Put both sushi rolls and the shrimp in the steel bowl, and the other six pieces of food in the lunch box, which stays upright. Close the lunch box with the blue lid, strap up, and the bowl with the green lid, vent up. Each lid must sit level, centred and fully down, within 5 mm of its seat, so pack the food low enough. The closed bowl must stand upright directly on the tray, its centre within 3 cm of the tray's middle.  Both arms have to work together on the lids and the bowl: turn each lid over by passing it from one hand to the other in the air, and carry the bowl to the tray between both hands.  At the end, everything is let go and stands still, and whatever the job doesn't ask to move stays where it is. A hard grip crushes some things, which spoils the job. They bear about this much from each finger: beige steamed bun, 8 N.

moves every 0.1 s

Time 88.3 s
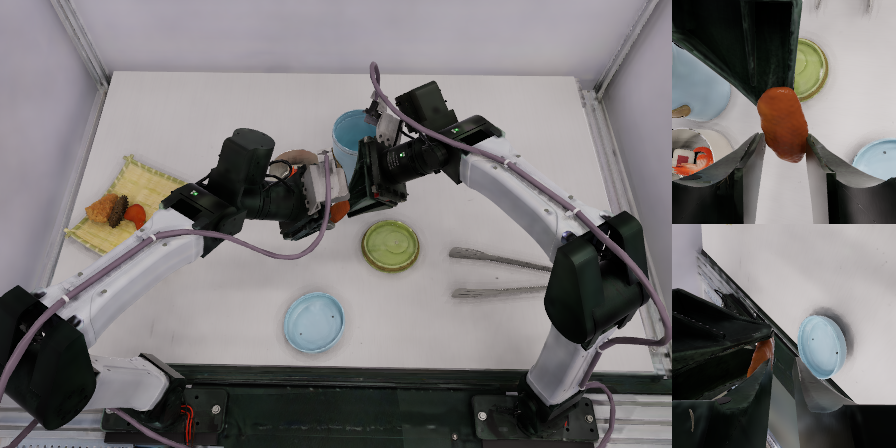C560 R506692366424564510564572527011 L500685360585546525518518403028

R495490494499497504492 L497503501
R497492495499498503494 L497502501
R498493496499498503500 L497503502
R499495497 L497503502
R499495497 L497503502
R499496498 L497503502
R499496498 L497503502
R499495498 L497503502
R499496498 L497502502
R499496498 L497503502
R499496498 L497503502
R499496498 L497503502
R499496498 L497502502
R499496498 L497503502
R499496498499499501540 L497503502
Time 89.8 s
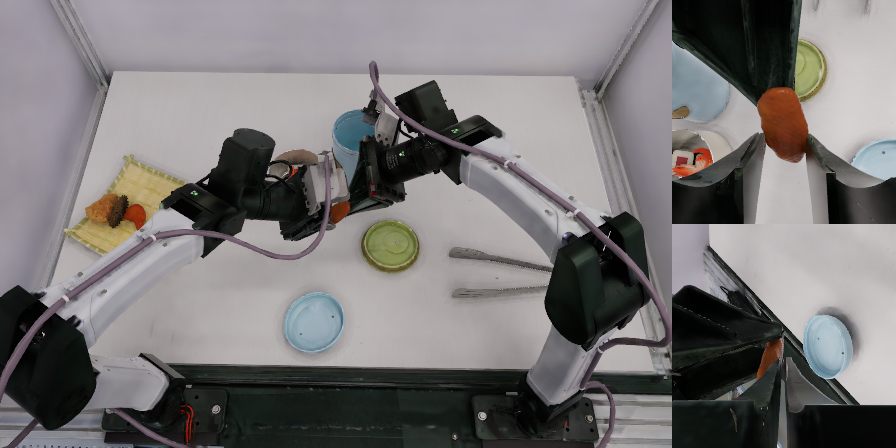C560 R506691365423563509562573527000 L500685360586546524518518403028

R499496498499499501540 L497503502
R498495498500499502540 L497503502
R491490496501497505512 L498508502498498503500
R490489495501496505508 L498508502498498503500
R489488495501496506500 L498508502498498503500
